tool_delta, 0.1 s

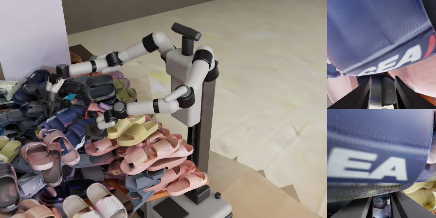R -566 1083 1513, -15 94 -32, -36 -35 -86, 20. L -348 1113 1364, -49 86 17, 82 38 42, 30. Base. Camera 1382, 0 56 83, 100 0 0

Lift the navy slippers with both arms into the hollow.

R502503499499500500501 L501499500500500500499
